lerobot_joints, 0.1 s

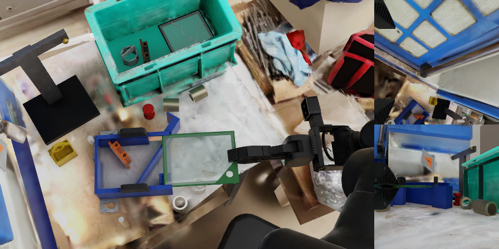R joints -119 -158 156 -109 -99 34 48, 218 -283 60, 84 54 0, 0 0 -100, 4. L joints 136 39 -171 -117 -164 69 47, 265 227 540, 56 -11 -82, -18 -98 1, 108. Camera 178 19 1032, 16 -31 -94, -88 -47 0
{"right_j1.pos": -118.7, "right_j2.pos": -157.9, "right_j3.pos": 156.1, "right_j4.pos": -108.8, "right_j5.pos": -99.2, "right_j6.pos": 34.3, "right_j7.pos": 48.0, "right_grip.pos": 4, "left_j1.pos": 135.5, "left_j2.pos": 38.7, "left_j3.pos": -170.6, "left_j4.pos": -117.5, "left_j5.pos": -164.1, "left_j6.pos": 68.9, "left_j7.pos": 46.6, "left_grip.pos": 100}

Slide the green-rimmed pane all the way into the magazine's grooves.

{"right_j1.pos": -122.1, "right_j2.pos": -158.4, "right_j3.pos": 158.0, "right_j4.pos": -109.9, "right_j5.pos": -99.6, "right_j6.pos": 33.3, "right_j7.pos": 44.0, "right_grip.pos": 1, "left_j1.pos": 135.5, "left_j2.pos": 38.7, "left_j3.pos": -170.6, "left_j4.pos": -117.5, "left_j5.pos": -164.1, "left_j6.pos": 68.9, "left_j7.pos": 46.6, "left_grip.pos": 100}
